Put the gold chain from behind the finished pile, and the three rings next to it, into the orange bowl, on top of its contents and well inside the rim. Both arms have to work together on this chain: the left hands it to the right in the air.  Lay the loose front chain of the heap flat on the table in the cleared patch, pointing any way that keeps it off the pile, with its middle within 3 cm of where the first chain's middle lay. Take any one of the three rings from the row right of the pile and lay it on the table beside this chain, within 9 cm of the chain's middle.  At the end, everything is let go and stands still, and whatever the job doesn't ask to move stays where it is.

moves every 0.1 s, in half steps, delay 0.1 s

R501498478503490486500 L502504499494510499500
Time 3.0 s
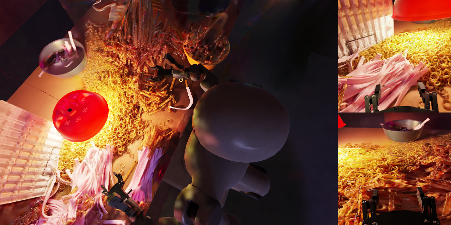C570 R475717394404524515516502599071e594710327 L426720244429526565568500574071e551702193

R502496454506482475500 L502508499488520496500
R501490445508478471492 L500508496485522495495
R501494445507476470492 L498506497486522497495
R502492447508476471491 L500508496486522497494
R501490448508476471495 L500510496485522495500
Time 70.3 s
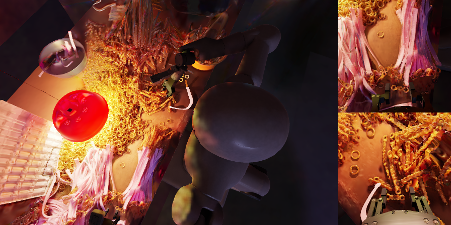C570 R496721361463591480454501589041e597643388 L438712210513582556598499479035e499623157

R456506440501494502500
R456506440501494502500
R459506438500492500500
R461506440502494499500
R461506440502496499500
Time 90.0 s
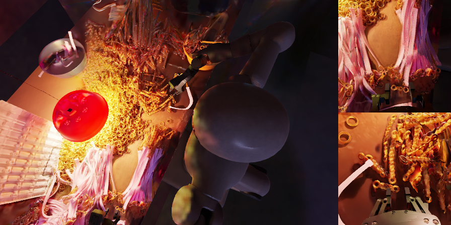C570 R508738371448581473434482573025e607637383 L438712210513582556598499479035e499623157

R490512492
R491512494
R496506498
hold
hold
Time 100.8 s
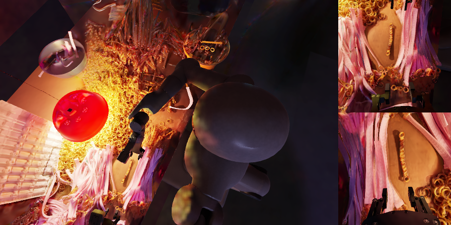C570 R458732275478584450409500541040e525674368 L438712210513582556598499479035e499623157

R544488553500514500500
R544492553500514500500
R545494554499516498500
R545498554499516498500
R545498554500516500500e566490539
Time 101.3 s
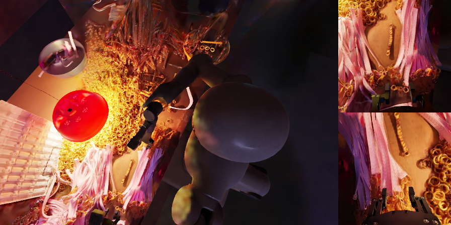C570 R469730289471584453415500553040e541676378 L438712210513582556598499479035e499623157

R545498554500516500500e566482539
R545498557502516499500
R545498554499516498500
R545498554500516500500
R545502554500514500500
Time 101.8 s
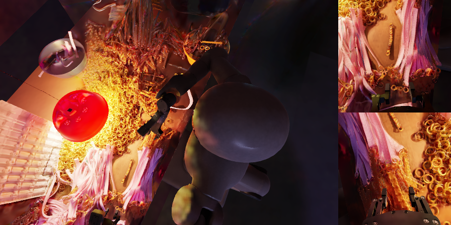C570 R480730303465584459424500565040e559672385 L438712210513582556598499479035e499623157

R546506552500514500500e572456526
R545512554500512500500e570450522
R544516555502510499500
R542524554501508497500
R544530548499506498500
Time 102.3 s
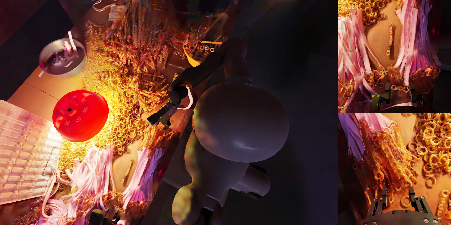C570 R491733316461584462430500572040e577664390 L438712210513582556598499479035e499623157

R539534544
R534532536
R527526528
R515516517
R512514512
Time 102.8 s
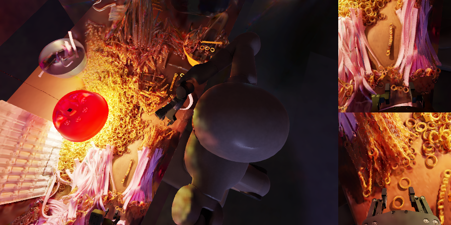C570 R497739323461584462431501573040e586657390 L438712210513582556598499479035e499623157

R510514513
R514514515
R510510513
R509510511
R508510509
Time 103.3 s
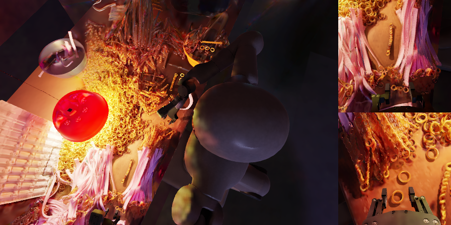C570 R500743326461584462431501573040e589656390 L438712210513582556598499479035e499623157

R509510511
R508510509
R506506506
R504502502
hold
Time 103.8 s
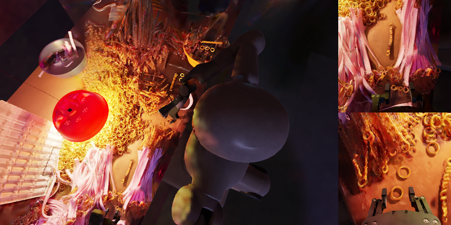C570 R501745328461584463431501573040e590655390 L438712210513582556598499479035e499623157

hold
R501504502500502500500
R501510502
R503510501
R502510499
R500512500
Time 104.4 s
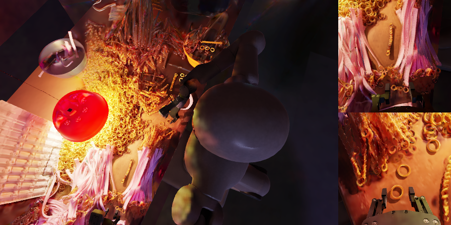C570 R502746328461584463432501573040e590655390 L438712210513582556598499479035e499623157

R500510500
R500510500501502502500
R499512498
R502508496
R501508497
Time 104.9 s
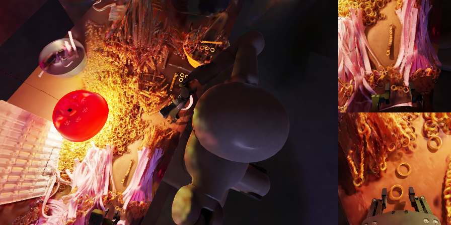C570 R502749329460584464433500574040e589656389 L438712210513582556598499479035e499623157

R499512498
R499510498
R499506498
R499506498
R499508498
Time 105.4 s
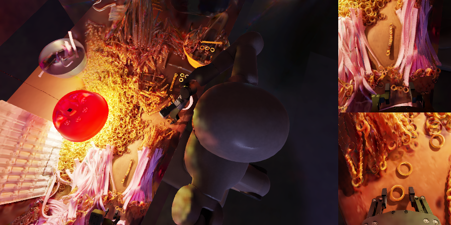C570 R502751328460584464433500574040e589657389 L438712210513582556598499479035e499623157

R499508498
R500508500
R500500500
R500500500
hold
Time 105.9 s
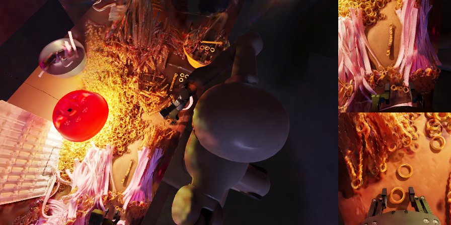C570 R501752328460584463433500574040e588658389 L438712210513582556598499479035e499623157

hold
R500500500500500500472
R500500500500500500472
R500500500500500500482
R498500501500500500484
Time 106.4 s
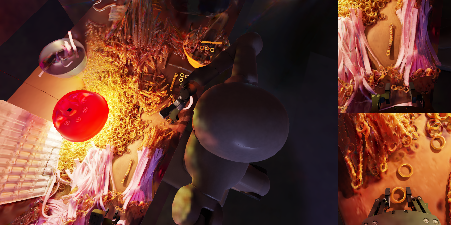C570 R501752328460584463433500574029e589658389 L438712210513582556598499479035e499623157

R498500501500500500484
R500500500500500500484
R500488500
R500476500
R498456501
R497444502
R495462503
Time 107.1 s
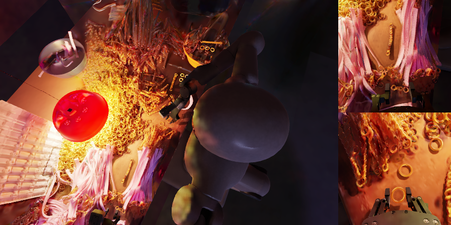C570 R502745328461584463433501574029e590656389 L438712210513582556598499479035e499623157

R496486500
hold
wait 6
R484480486
R470462471
R456452459
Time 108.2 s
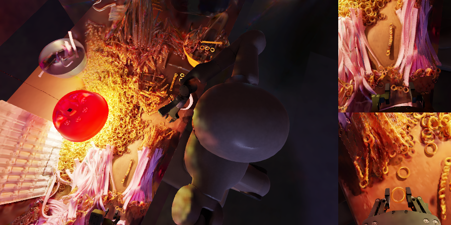C570 R500741326461585464433501574029e589655390 L438712210513582556598499479035e499623157

R455454457
R453460454
R452466452
R449474452
R447480453
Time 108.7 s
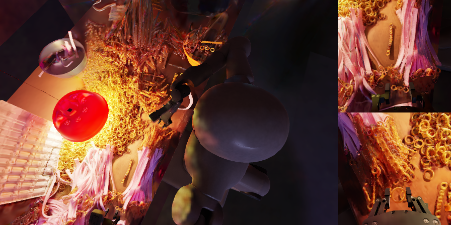C570 R488731315460584464433500574029e574665389 L438712210513582556598499479035e499623157

R448488450
R447492448
R449496447
R449498447e425518478
R450498449e424508479
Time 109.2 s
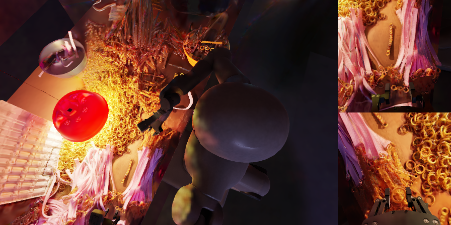C570 R475730302460584463433501574029e557676383 L438712210513582556598499479035e499623157

R447498453
R450500449
R451502448
R450500449e430492470
R450498449e428480471
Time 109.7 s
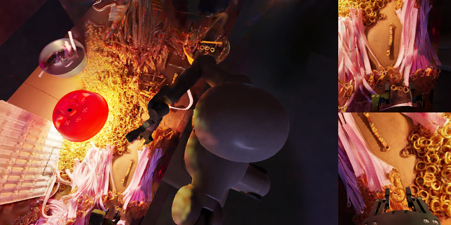C570 R463730290461584463433501574029e540679375 L438712210513582556598499479035e499623157

R447500453
R450504449
R451508448e441482461
R451508451e439472462
R448512454
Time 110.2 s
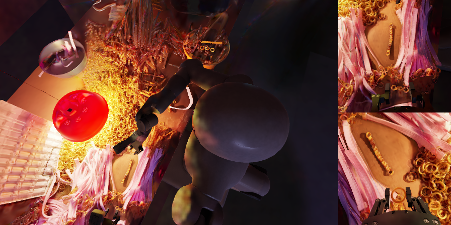C570 R450731278460584463433500574029e524676365 L438712210513582556598499479035e499623157

R452518452
R454524453
R456528455e457482454
R458536455e461482451
R460538461
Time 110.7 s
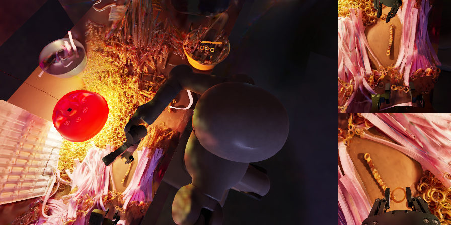C570 R438738266460584463433501574029e514673354 L438712210513582556598499479035e499623157

R476526477
R484524482
R481530481
R484530477
R491522485
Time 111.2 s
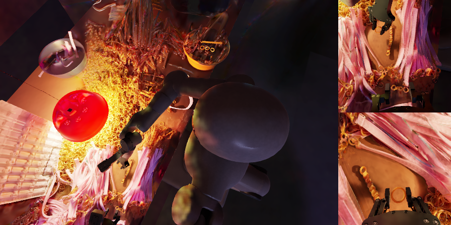C570 R433744261460584464433500574029e510673346 L438712210513582556598499479035e499623157

R494520490
R498522492
R500520493
R500516493
R499514494
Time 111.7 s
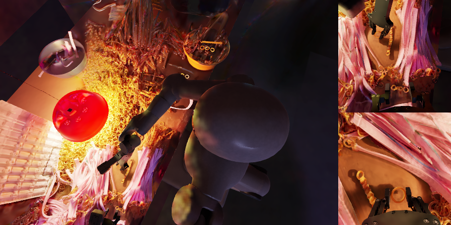C570 R431748260460584464433500574029e509674342 L438712210513582556598499479035e499623157

R500516496
R502514496
R502512496
R501510494
R502508496
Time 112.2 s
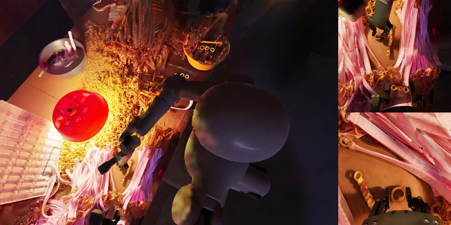C570 R431751259460584464433500574029e509675341 L438712210513582556598499479035e499623157

R502504496
R502502496
R502502496
R502502496
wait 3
R500500500500498500514
R500500500500498500510
R498500501500500500507
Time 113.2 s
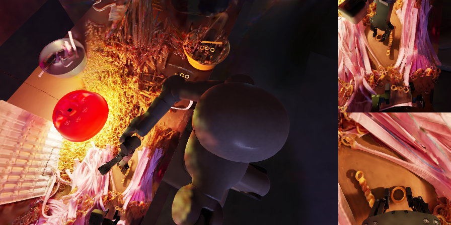C570 R431752259461584463432500573039e509675341 L438712210513582556598499479035e499623157

hold
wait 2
R498484501
R500470500
R501450506
R505438511
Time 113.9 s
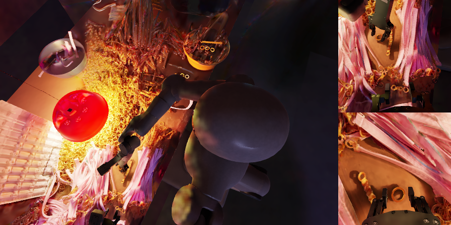C570 R432746259461584463432500573039e509673343 L438712210513582556598499479035e499623157

R510436524
R517442532
R522452543500500500505
R527458547498500501505
R527462551500500500507
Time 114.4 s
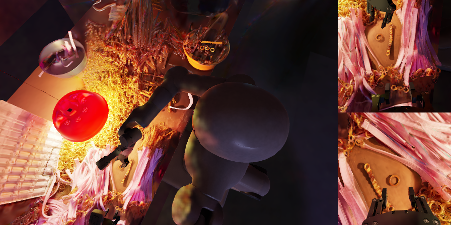C570 R436732267460584463432501573043e511669353 L438712210513582556598499479035e499623157

R529462550e523468556
R528460549501500502505e522462555
R526462554
R517478532
R506492513
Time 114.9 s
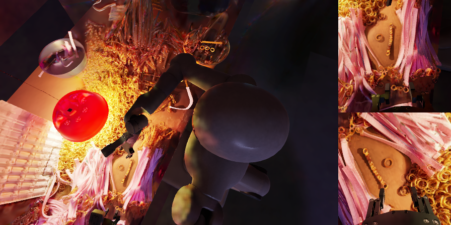C570 R443724278460584463432500573049e516664365 L438712210513582556598499479035e499623157

hold
hold
hold
hold
hold
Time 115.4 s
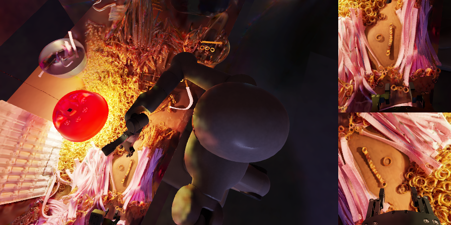C570 R443724278460584463432500573049e517663366 L438712210513582556598499479035e499623157

hold
hold
hold
hold
hold
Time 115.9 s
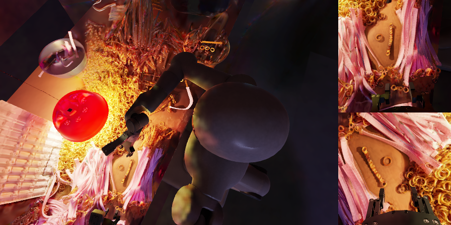C570 R443724278460584463432500573049e517663366 L438712210513582556598499479035e499623157

hold
hold
hold
hold
hold
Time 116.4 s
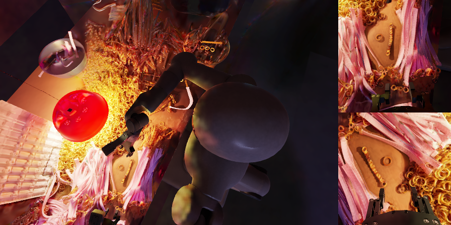C570 R443724278460584463432500573049e517663366 L438712210513582556598499479035e499623157

done
